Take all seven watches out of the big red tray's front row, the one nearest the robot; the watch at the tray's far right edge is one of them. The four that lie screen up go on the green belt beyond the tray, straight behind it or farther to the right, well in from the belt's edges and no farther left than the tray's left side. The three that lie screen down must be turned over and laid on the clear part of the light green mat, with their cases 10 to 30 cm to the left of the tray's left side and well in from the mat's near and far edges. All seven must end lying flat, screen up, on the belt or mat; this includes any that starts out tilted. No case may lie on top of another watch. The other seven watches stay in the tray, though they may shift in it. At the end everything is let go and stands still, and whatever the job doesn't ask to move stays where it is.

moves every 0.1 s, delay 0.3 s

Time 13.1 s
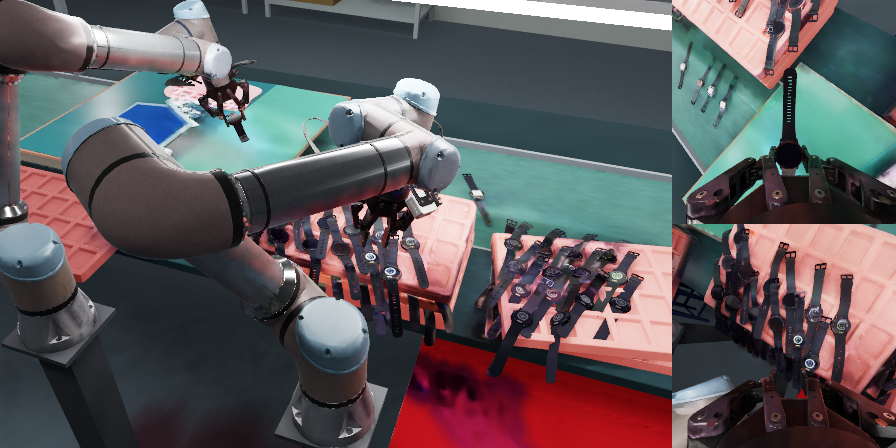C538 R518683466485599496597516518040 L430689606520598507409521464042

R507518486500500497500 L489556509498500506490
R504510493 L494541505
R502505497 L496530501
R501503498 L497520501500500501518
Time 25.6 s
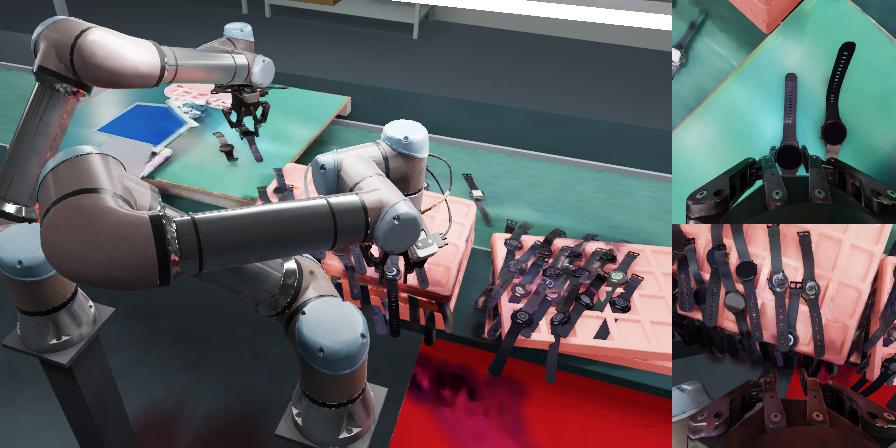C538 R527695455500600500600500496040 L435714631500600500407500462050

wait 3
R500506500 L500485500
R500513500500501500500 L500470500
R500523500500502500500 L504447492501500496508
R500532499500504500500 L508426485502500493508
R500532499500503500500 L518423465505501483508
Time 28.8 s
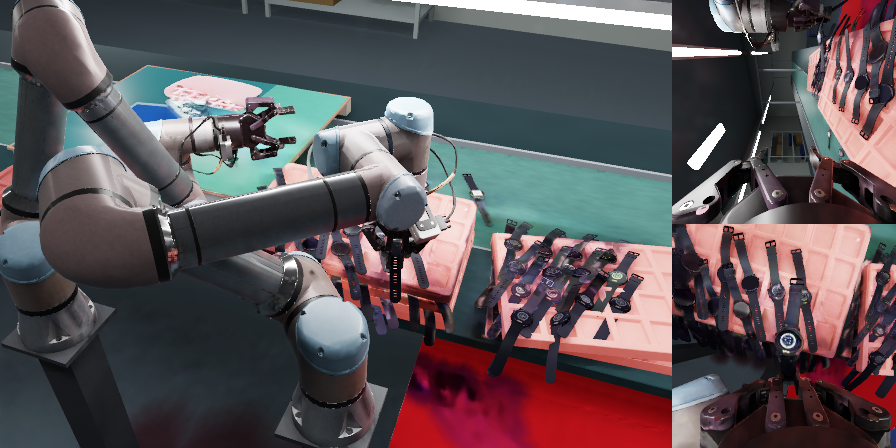C538 R527684455499600500600501493019 L479653535597500523500600500068

hold
R500502500
R500502500
R500502500
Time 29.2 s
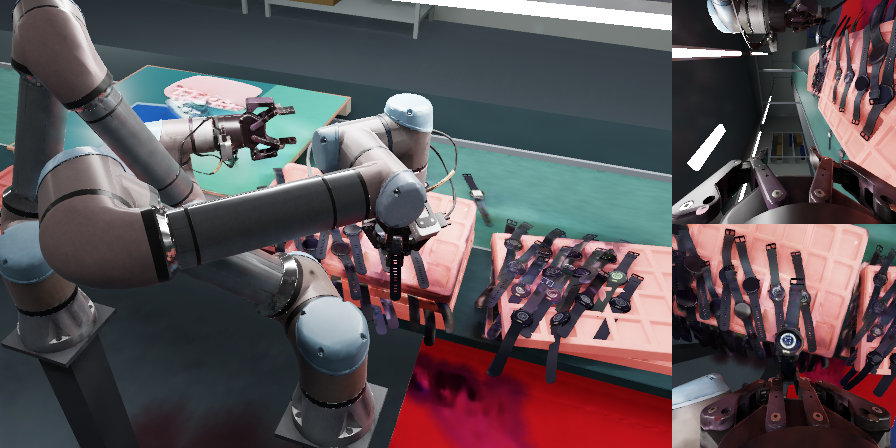C538 R527683455499600500600501493019 L479653535597500523500600500068

R500502500
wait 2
R495496509499498506490
R490492519498497512490
R480483538497494525490
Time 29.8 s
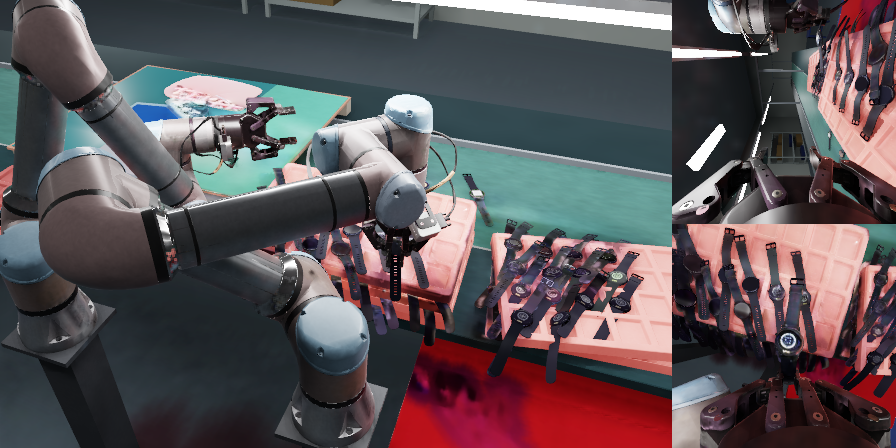C538 R527684455500600500600500493019 L479653535597500523500600500068

R471475554495492535490
R465470566494491544490
R461466574493490549490
R460464578492489551490
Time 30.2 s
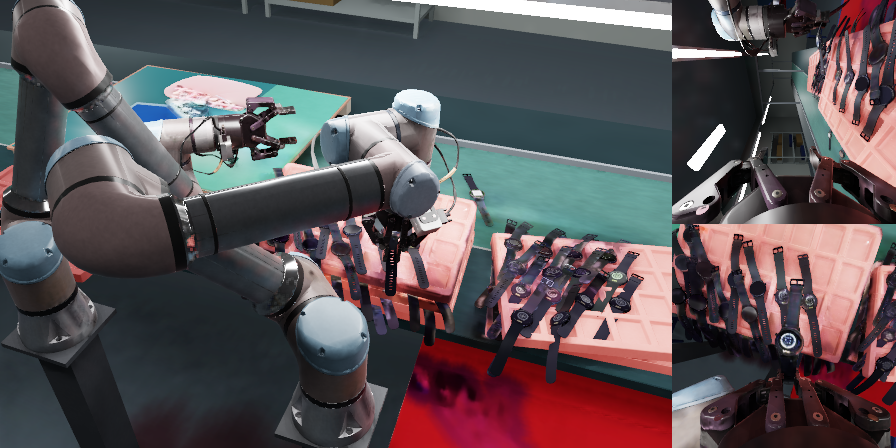C538 R524681461486599498599514496019 L479653535597500523500600500068

R459463580492489552490
R459462581492489553490
R459462582492489553490
R460461582492489553490
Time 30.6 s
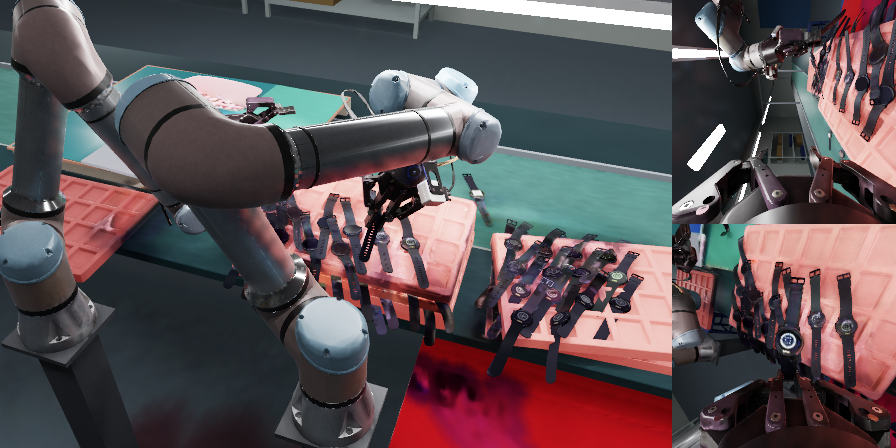C538 R515674476453588491588547502019 L479653535597500523500600500068

R461461583492489553490
R463463579492489550490
R465465575492490548490
R470470566493491542490
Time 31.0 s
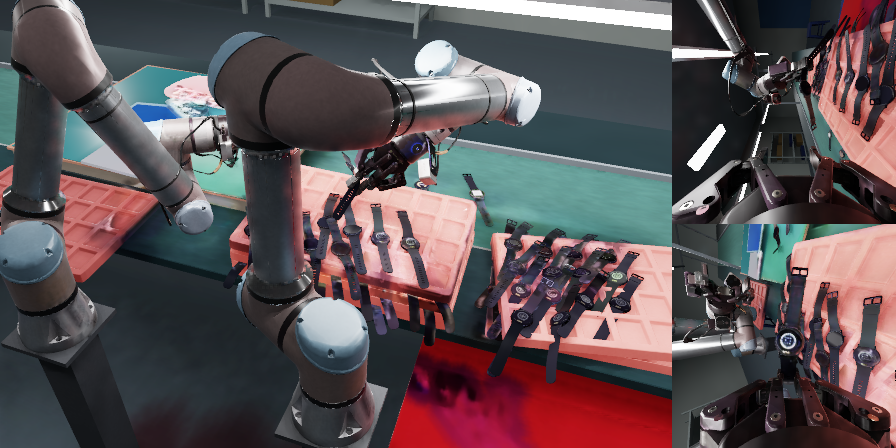C538 R504664497418553478554584505019 L479652535597500523500600500068

R474474557494493536490
R481481544495495527490
R486486533497496520490
R491491521498498513490
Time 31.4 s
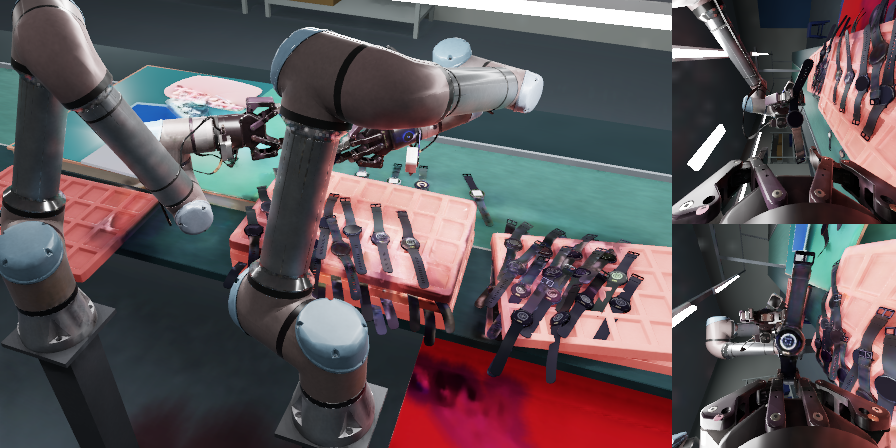C538 R496656514407517467517598503019 L479652535597500523500600500068

R495494512499499508490
R498497507499499504490
R499498503
R500499502
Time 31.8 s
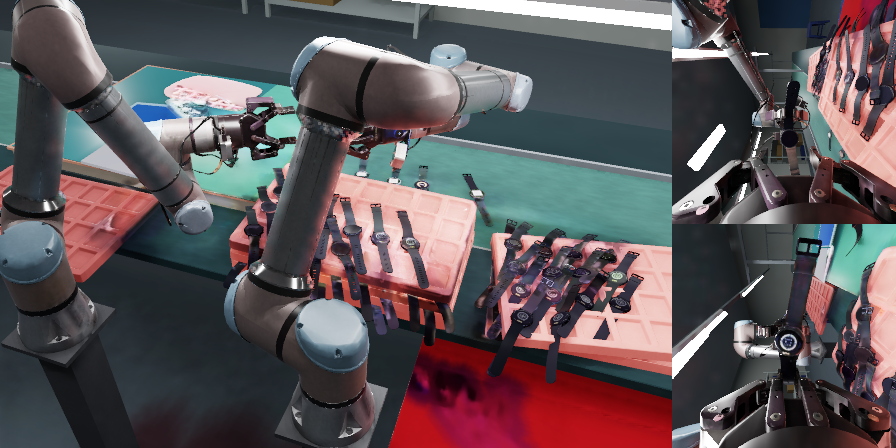C538 R493653522407501464501600500019 L479652535597500523500600500068

hold
hold
L508500501
L516501503
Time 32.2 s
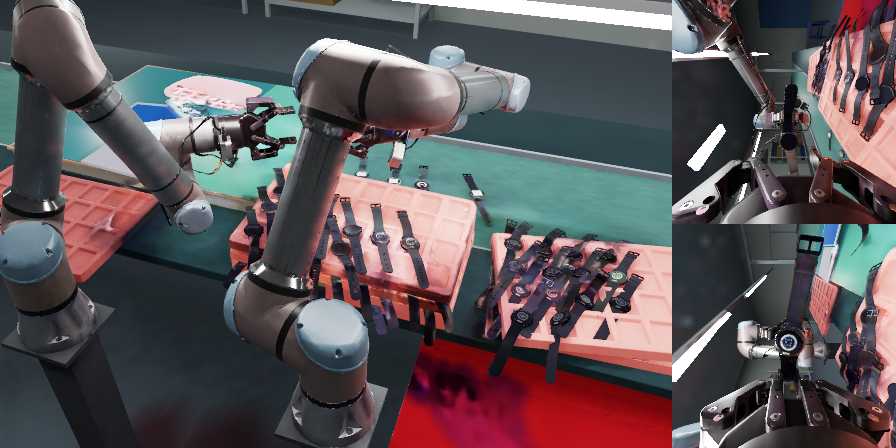C538 R492653522407500464500600500019 L479652535597500523500600500068

L532501506
L545502509
L548502509
L548502509
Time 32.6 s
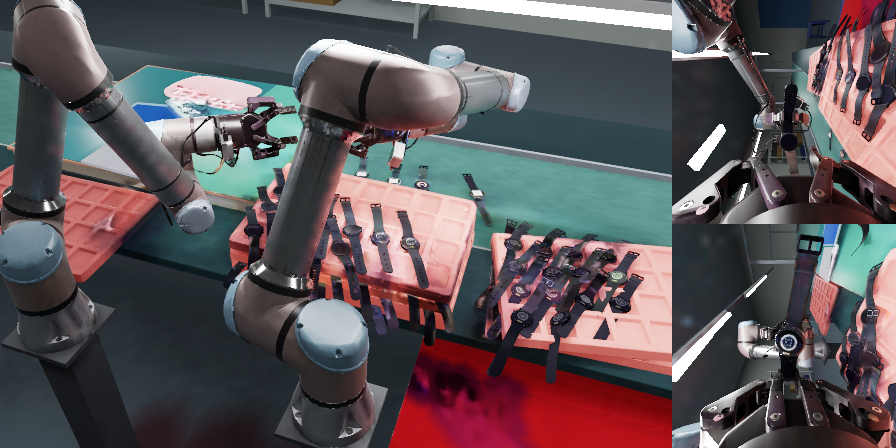C538 R492652523407499464500600500019 L480652535597500523500600500068

L539502508
L530502506
L520501504500500500460
L513501502500500500460
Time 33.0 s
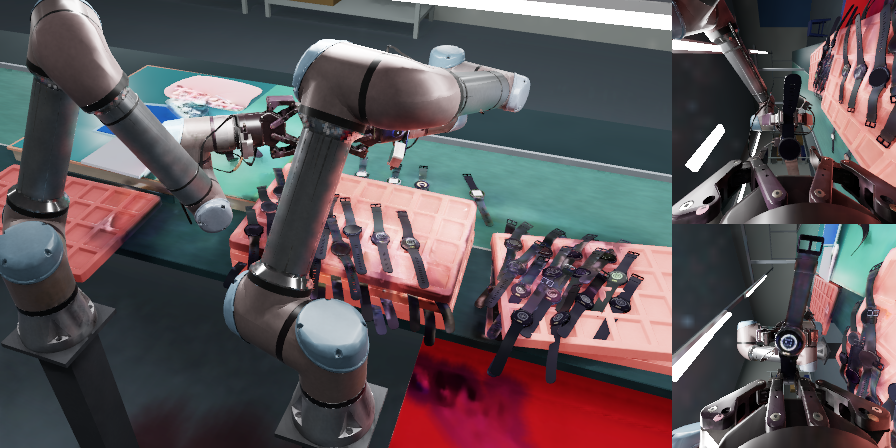C538 R492652523407500464500600500019 L491653538597500523500600500068

L508501501500500500460
L505501501
L503501500500500500460
L502499500500500499460
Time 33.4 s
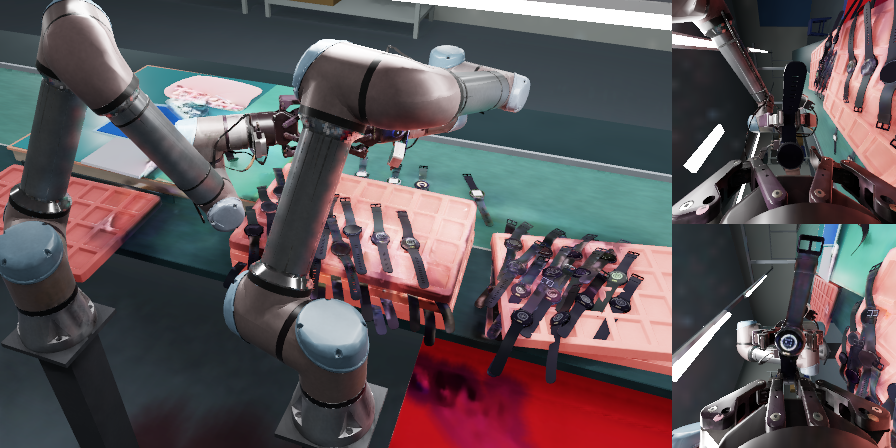C538 R492653523407500464500600500019 L497653539597500523500600500058

L501499500500500499460
R500499500500500500521 L501499500500500499460
R500499500500500500521
R501499500500500500521
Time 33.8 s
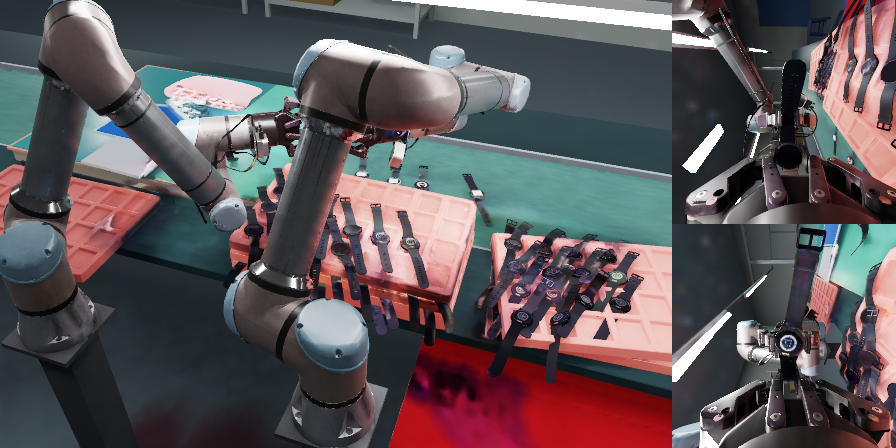C538 R492653523407500464500600500019 L497653539597500523500600500043

R501499501500500500521
R515500505501500499519 L483501501499500502490
R529501509 L465504503498499504490
R535509498504501489500 L455513529495499515490
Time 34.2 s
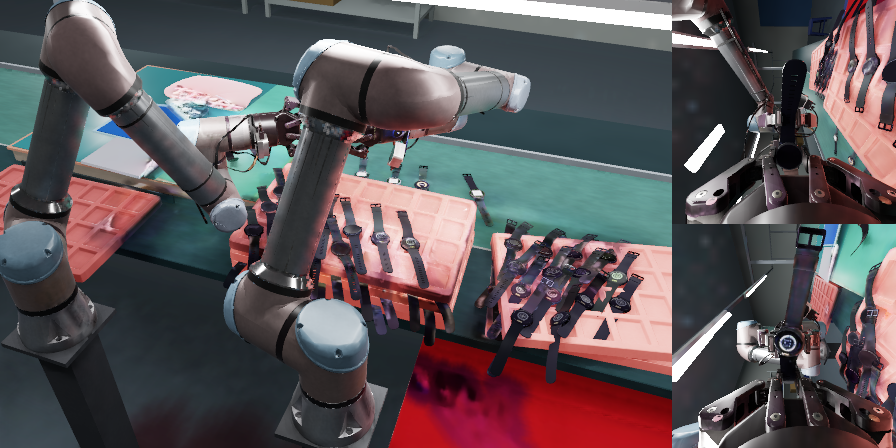C538 R492652523407500464500600500029 L497653539597500523500600500043

R536517485507501480500 L452522554492498524490
R528526466510502469500 L453531579490497533490
R519531451513502461500 L455536595488497538490
R512536441514502456500 L456538604487497541490
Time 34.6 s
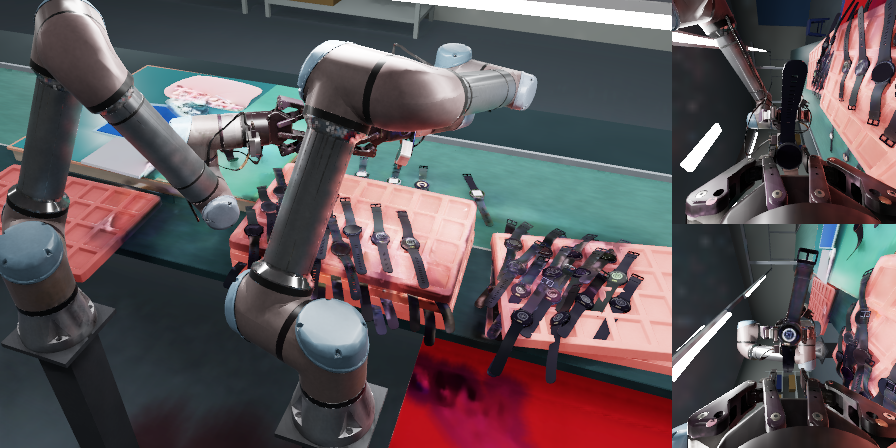C538 R499654523407504464504600501040 L490655543597507524493600498043

R508538436515503452500 L455539608486497542490
R506540433516503451500 L455538610485497543490
R506540432517503450500 L454538610485496543490
R506540432517503450500 L454538610485496544490
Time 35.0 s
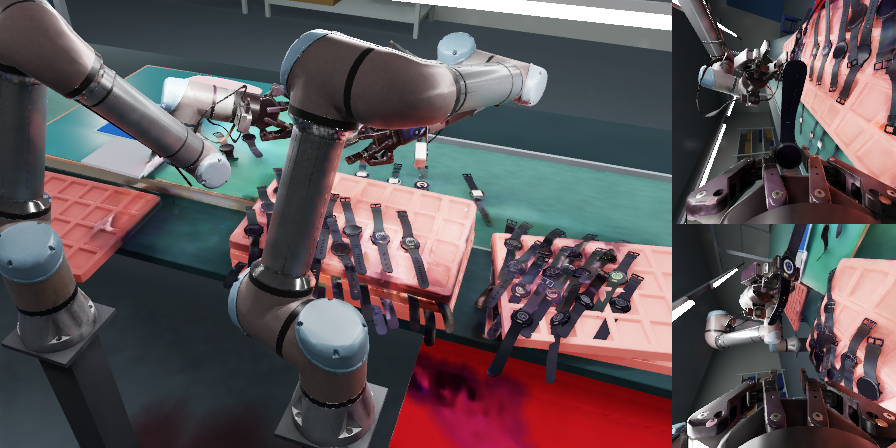C538 R503660513412533467531594511040 L482663563590536524466593489043

R507540432517503450500 L454540610485497544490
R507540432517503450500 L454540610485497545490
R507539432517503450500 L454539610485497545490
R508540432516503451500 L453539610486497545490
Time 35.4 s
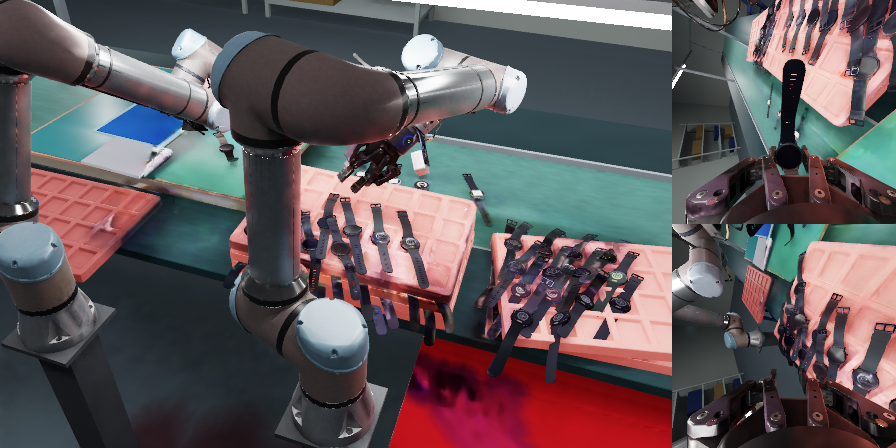C538 R504670494437574477570567523040 L471674593567571520433570476043

R508540433516503452500 L453539609486497544490
R511543438513503460500 L456544602487497542490
R513547443511502468500 L458550595487497539490
R513543455507501478500 L467563572490498530490
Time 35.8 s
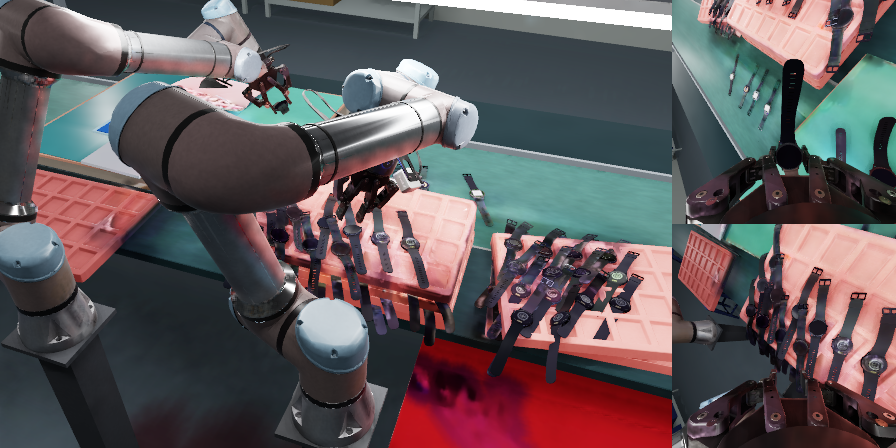C538 R506680477472595490591530528040 L461684621536593512413537467043

R513539465504501487500 L475575551492499522490
R509528478502500493500 L483571530495499513490
R506518487501500497500 L490564516497500507490
R504510493 L494548508499500504490
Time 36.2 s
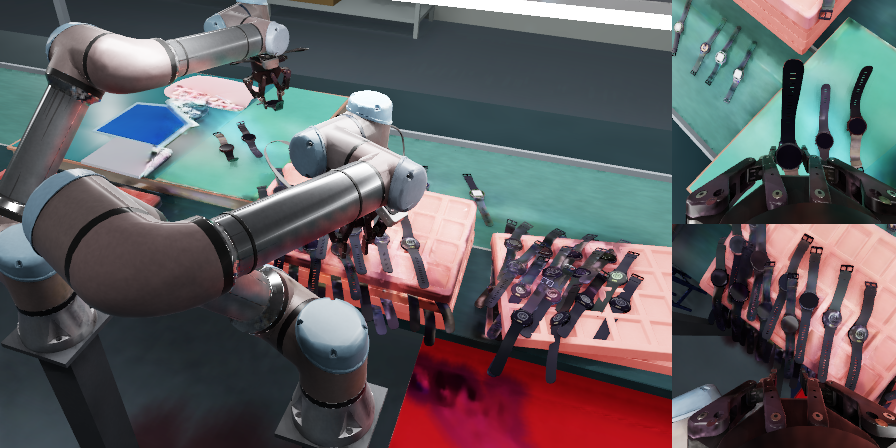C538 R508689466495600498596505528040 L453694641509600504408510463043

R502505496 L497535504
R501502498 L497523501500500501518
L498515500499500501518
L499509499499500500518
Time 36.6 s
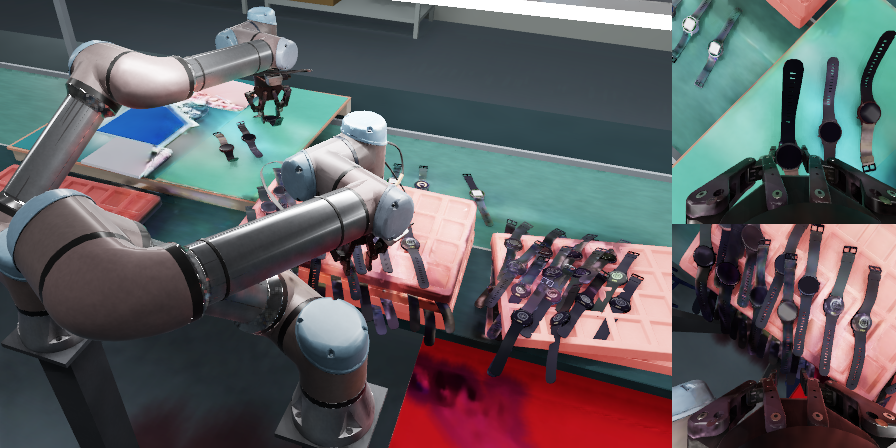C538 R510694461499600500596501528040 L450709646501600501407501462043

L499506499499500500518
L499504499500500500517
L499503500
L499502499
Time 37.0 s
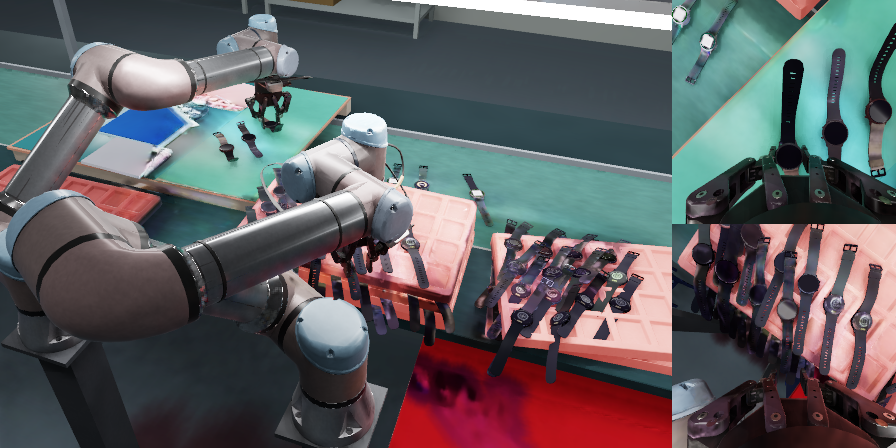C538 R510695461499600500596501528040 L450714647500600501407500462050

hold
hold
hold
L500497501
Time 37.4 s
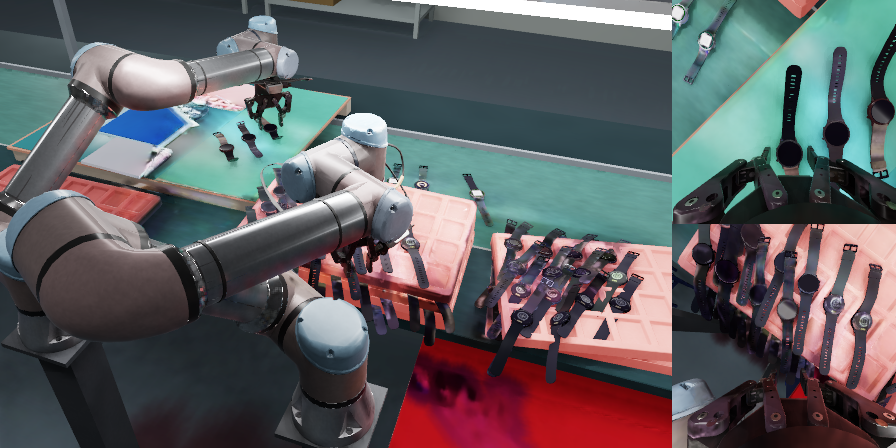C538 R510695461499600500596501528040 L449715646500600500407500462060

L500497501
L500498501
hold
hold
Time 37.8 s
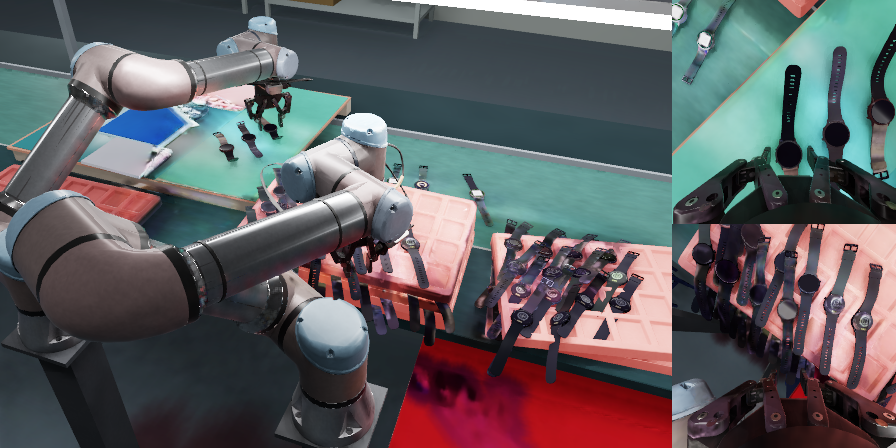C538 R510695461499600500596501528040 L449715646500600500407500462060

hold
R499507501 L500485500
R499513501500501500500 L500471500
R498523501500502499500 L493447496
R497532501500503500500 L486428492
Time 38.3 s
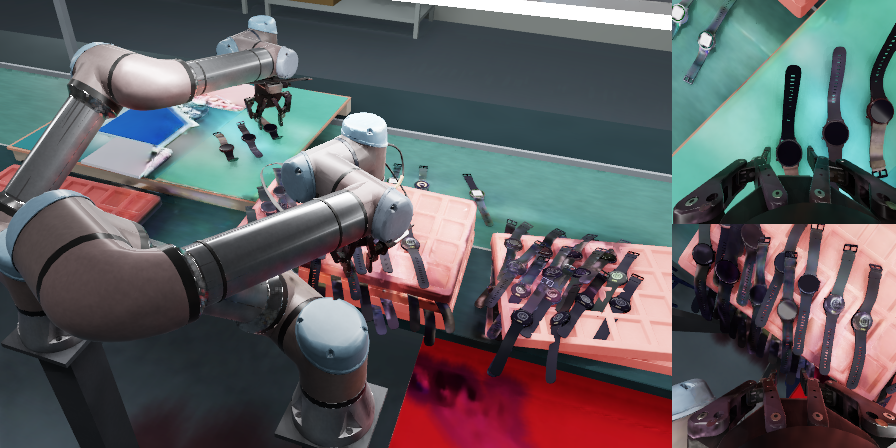C538 R510694461499600500596501528040 L449714647500600501407500462060

R497532501 L467421482
R498530500 L451420473
R498526500 L436426466
R499523500 L426434460
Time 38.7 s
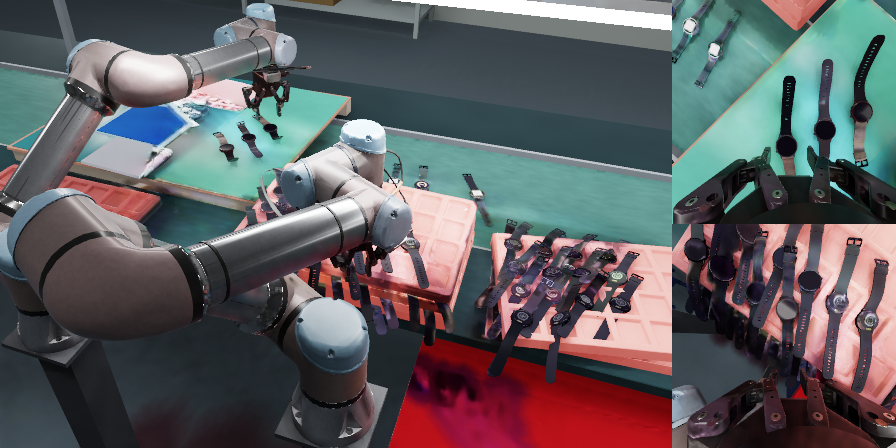C538 R510699462500600500596500527040 L448703646500600501407500462060

R499520500 L429445461
R499517500 L434454463
R499513499500500500460 L449466471
R499509499500500500460 L461476478
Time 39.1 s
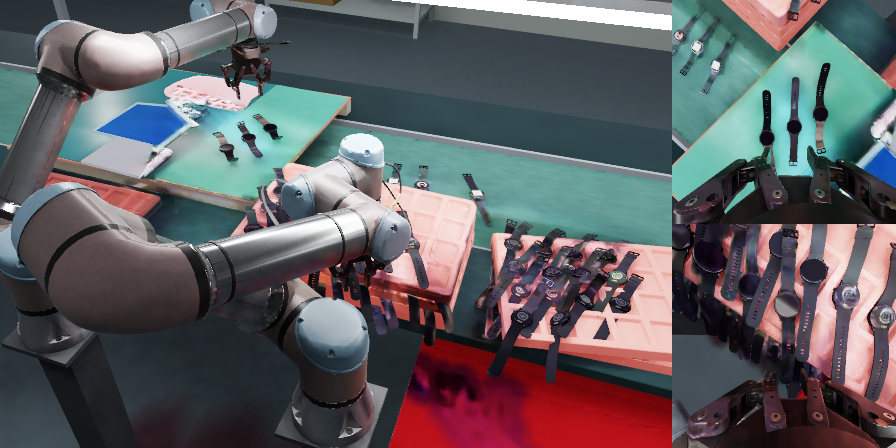C538 R509706462500600500597500526040 L432682638500600501407500462060

R499506499500500500460 L475485486
R499504499 L486492492
R500496500500500500470 L492497495
R500490500500500500481 L496500497
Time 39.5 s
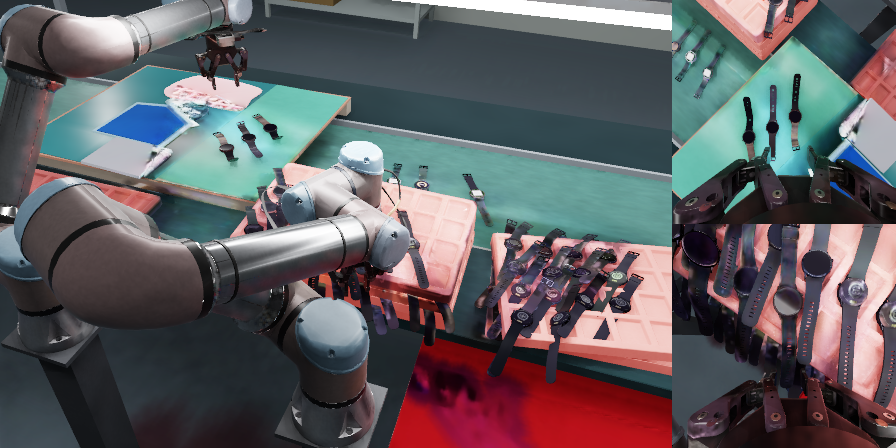C538 R509708462500600500597500526035 L421675631500600501407500462060

R500471500500500500481 L498501498
R500453500500500500481 L499502499
R500440500
R500433500
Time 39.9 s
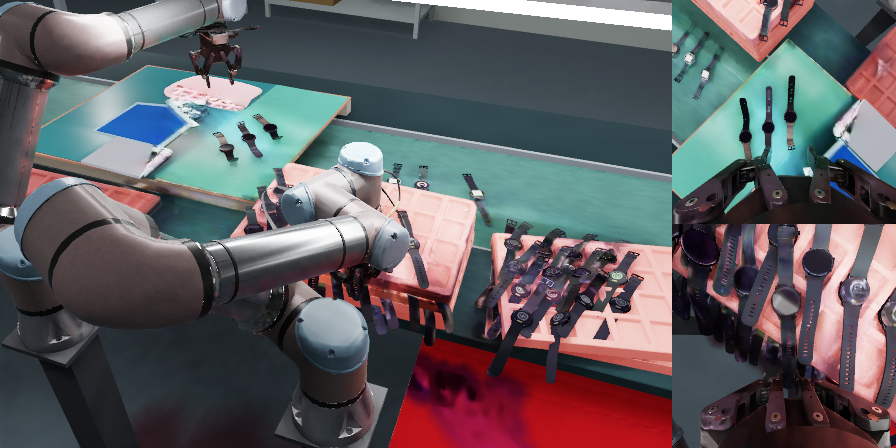C538 R509708461499600500597501525019 L418673630500600501407500462060

R500441500
R500451500
R500466500
R500479500
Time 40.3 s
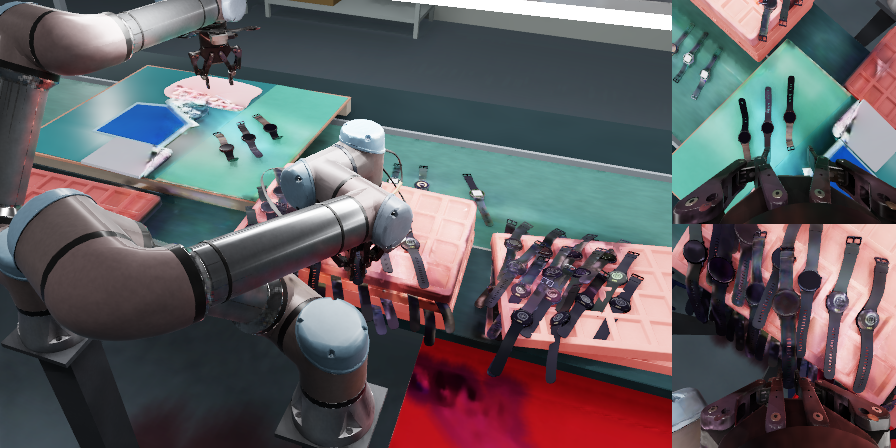C538 R509694462499600500597501525019 L418673630500600501407500462060

R500488500
R500493500
R500496500
R500497500
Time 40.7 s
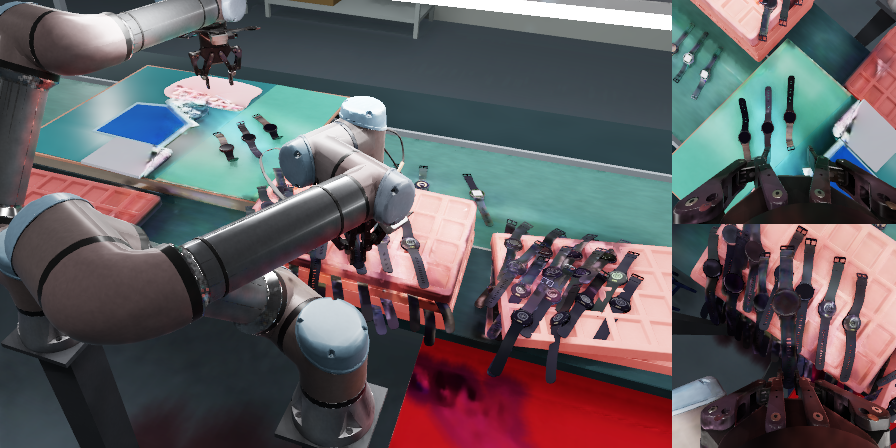C538 R509687462499600500597501525018 L418673630500600501407500462060

R500498500
hold
hold
hold
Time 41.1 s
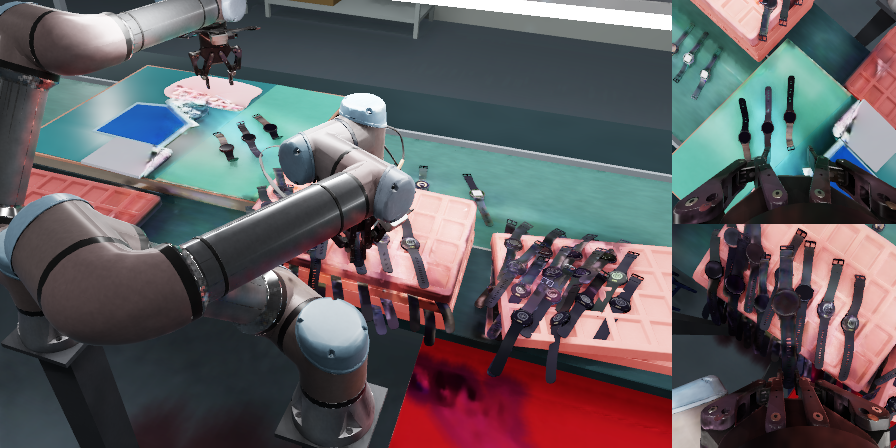C538 R509686462499600500597501525018 L418673630500600501407500462060

R512501508499501500490
R524502516499503500490
R549503533497506500490
R569504546496508500490
R584505557495510500490
R594506563495511500490
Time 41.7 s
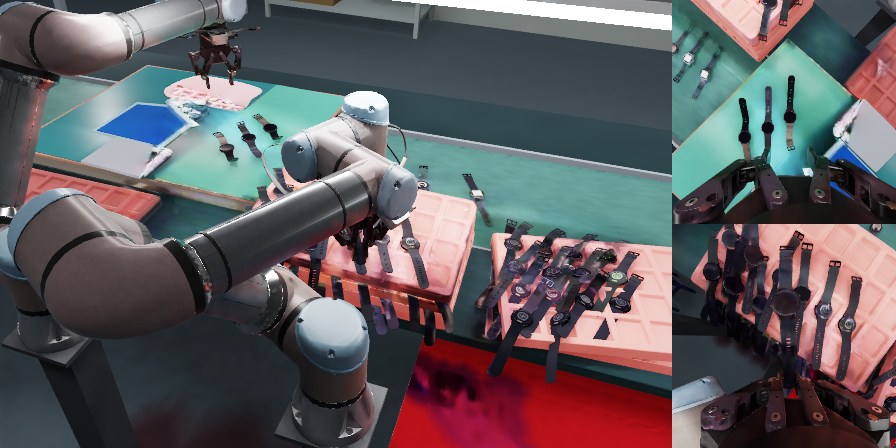C538 R511685463500600500597501525018 L418673630500600501407500462060

R599507566495512500490
R601508568495512500490
R602508569495512500490
R602509569494512500490
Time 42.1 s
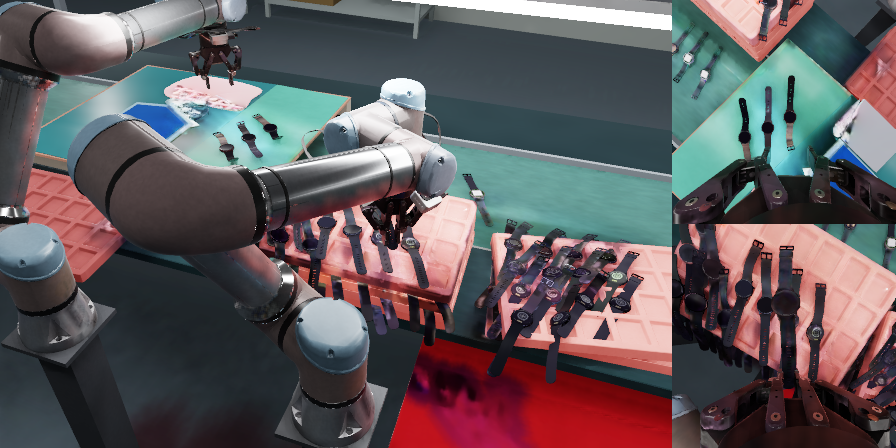C538 R533686478499600496599501516018 L418673630500600501407500462060

R602509569494512500490
R602509569494512500490
R602509569494512500490
R602509569494512500490
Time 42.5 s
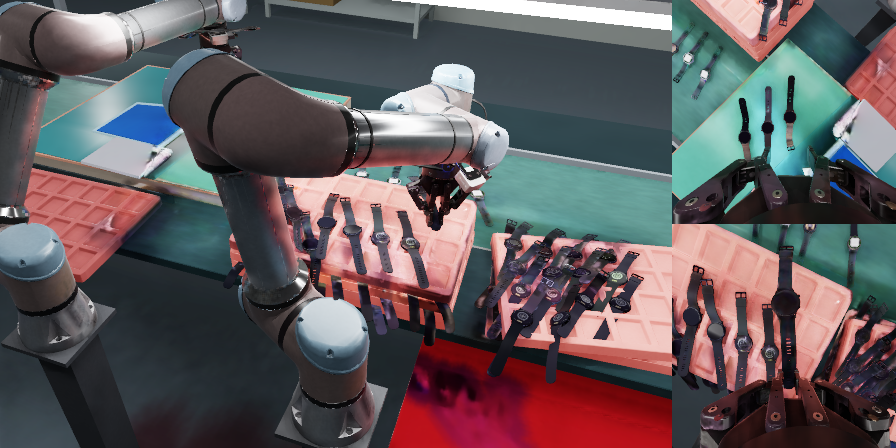C538 R557687495499600491600502506018 L418673630500600501407500462060

R602509568494512500490
R602509568494512500490
R602509568494512500490
R601509568495513500490
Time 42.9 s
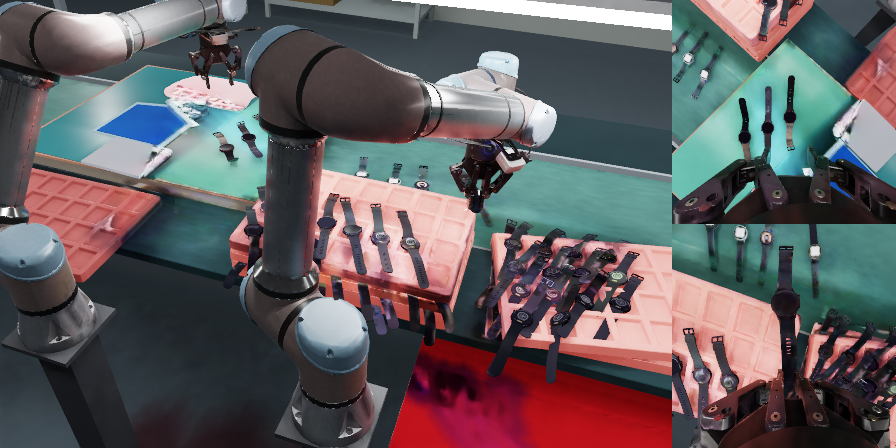C538 R581688512498599487600502496018 L418673630500600501407500462060

R597513566495512500490
R594517563495512500490
R582530556495510500490
R572542548496509500490
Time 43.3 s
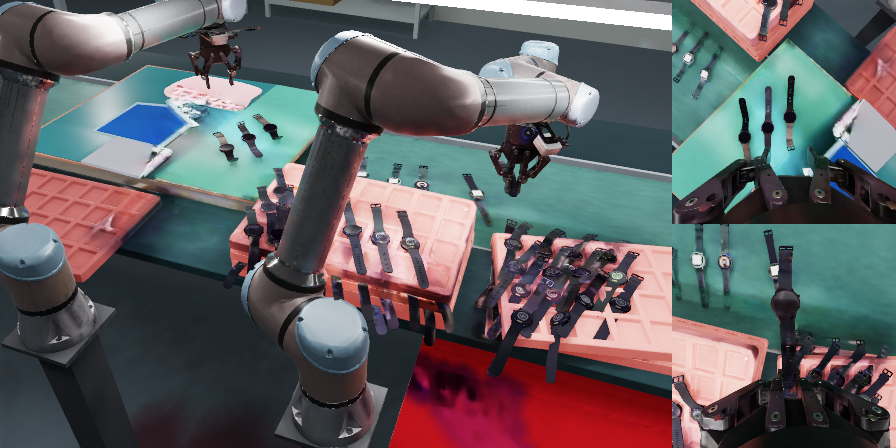C538 R606689529496598483599501486018 L418673630500600501407500462060

R555562537496507500490
R542578528497505500490
R527589517498503500490
R516595510
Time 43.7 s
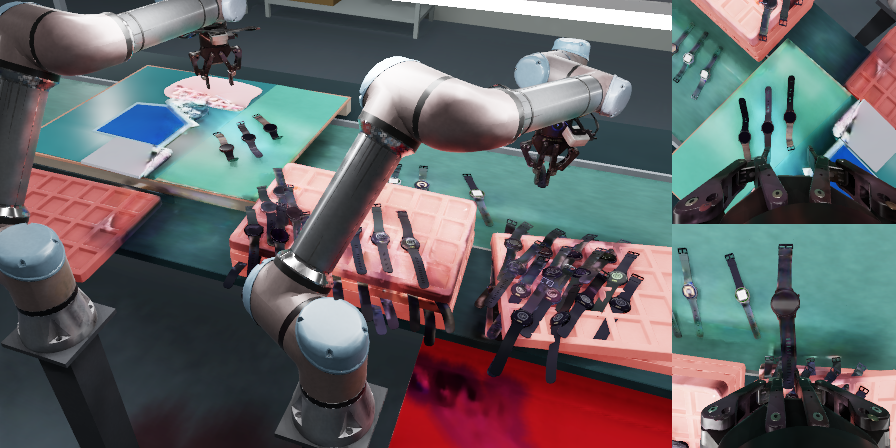C538 R624694541495598480598501478018 L418673630500600501407500462060

R508583505
R503571501
R501553500
R500539499
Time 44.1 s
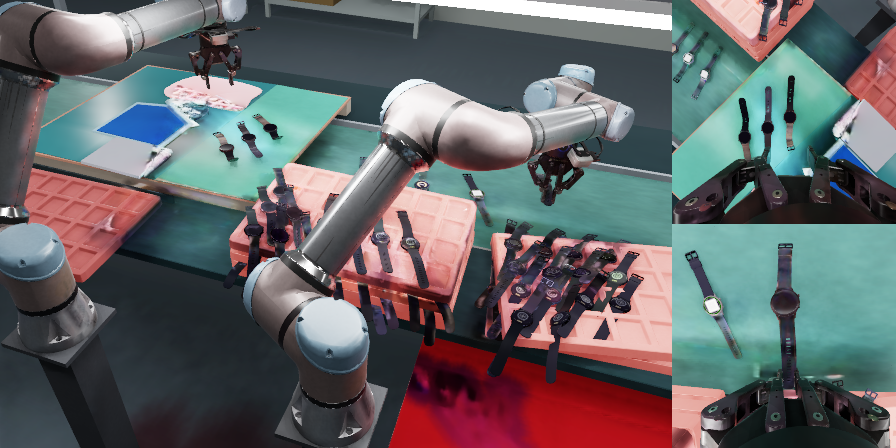C538 R632713547495598479597500475018 L418673630500600501407500462060

R500527499499501500522
R499518499499501500522
R499512499499501500522
R499508499500500501522
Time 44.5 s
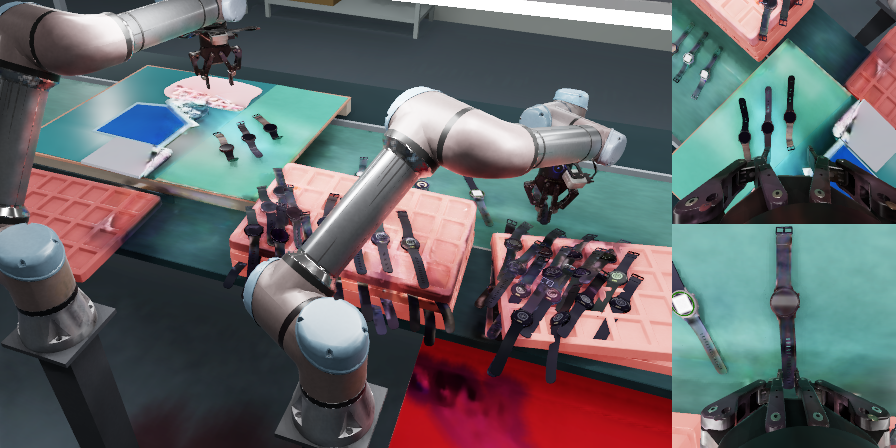C538 R632727547495598479597500475018 L418673630500600501407500462060

R499506499500500501519
R499505499
R499505499
R499503499
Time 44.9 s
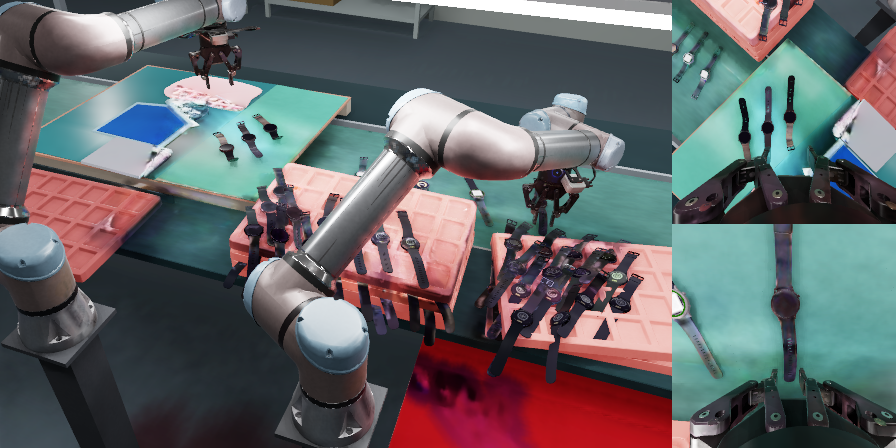C538 R632729547495598479597500475038 L418673630500600501407500462060

R499502499
hold
hold
hold
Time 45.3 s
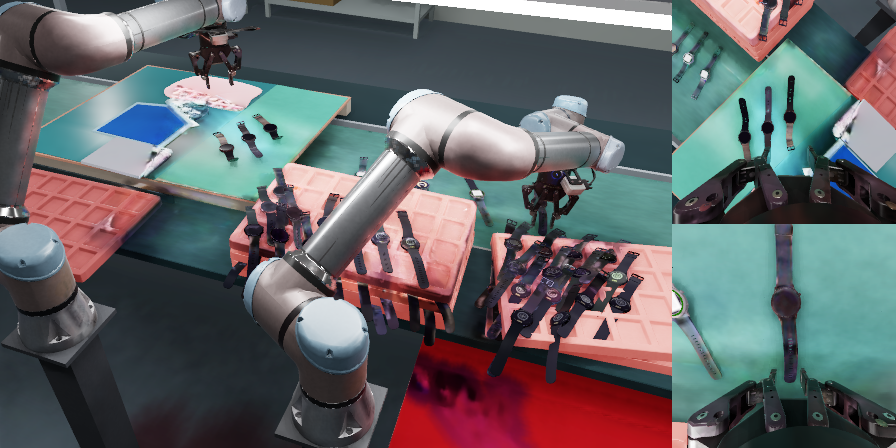C538 R632730547494598479597501475040 L418673630500600501407500462060

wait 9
R501485500
R501471500
R500443500
R500420500
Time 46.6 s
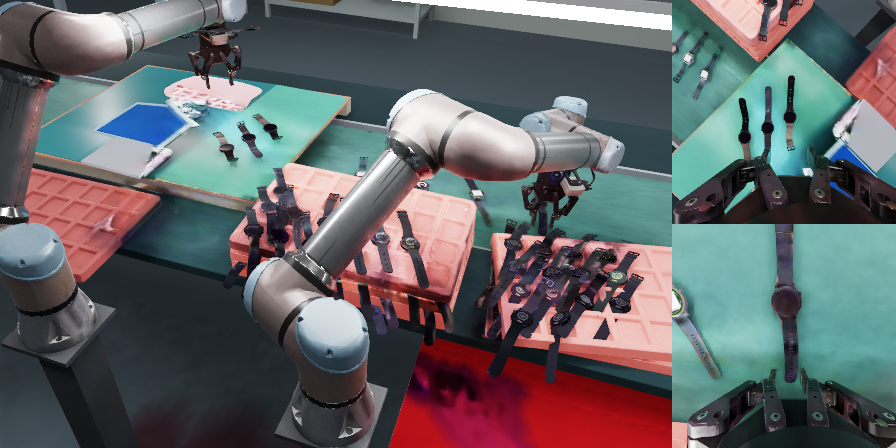C538 R632730546494597479597501475040 L418673630500600501407500462060

R494408497
R488404494
R473415486501498500500
R461426480502497500500
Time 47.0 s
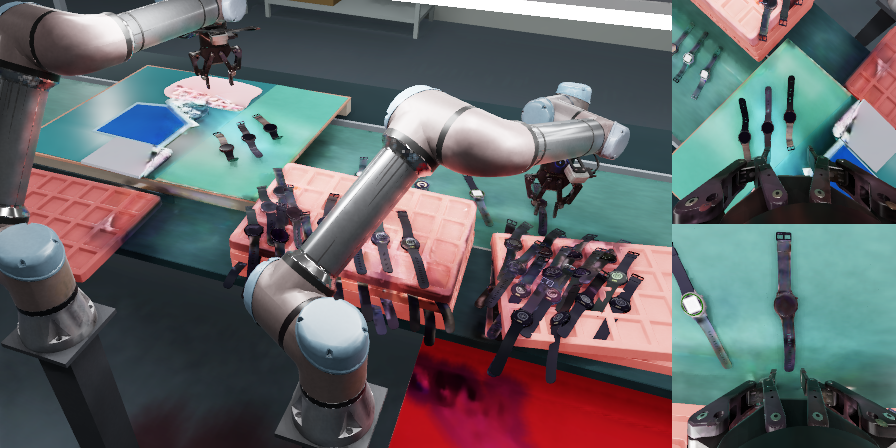C538 R632719547494597479597501475040 L418673630500600501407500462060

R442446471502496499500
R427464463503495500500
R414480456504495500500
R404492450504494500500
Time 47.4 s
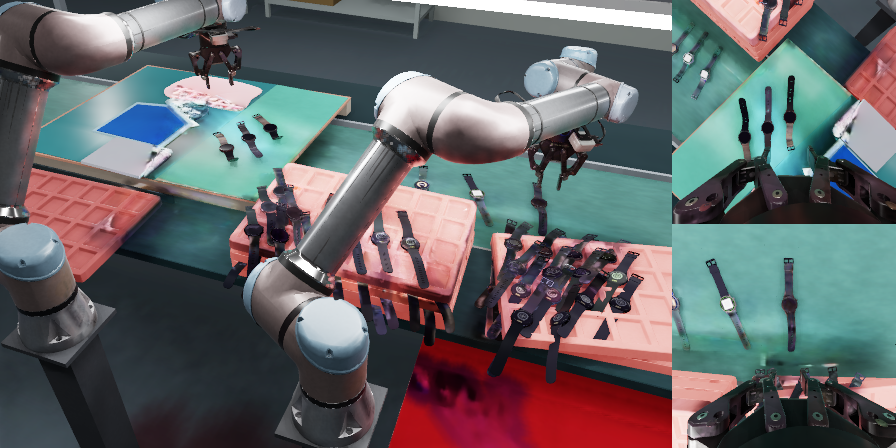C538 R627697544494598479597500476040 L418673630500600501407500462060

R398499446505494500500
R394504444505493500500
R392506444505493500500
R391507443505493499500
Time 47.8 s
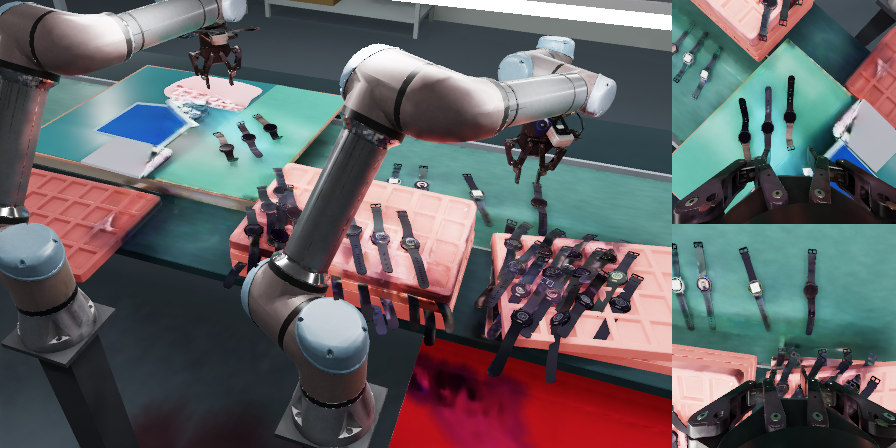C538 R605690532496598482598501480040 L418673630500600501407500462060

R391507443504493499500
R391507443504493499500
R392507443504493500500
R392507443505493500500
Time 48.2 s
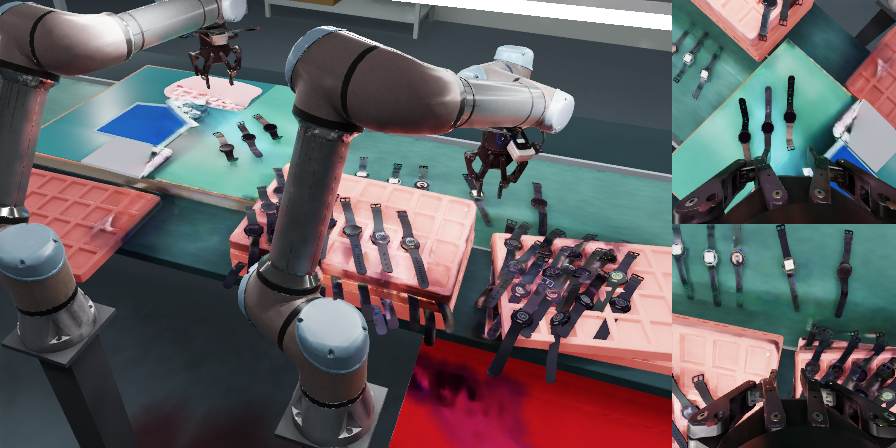C538 R583690520497599486599501485040 L418673630500600501407500462060

R392507443505493500500
R392507443505493500500
R393507444505493500500
R393507444505494500500
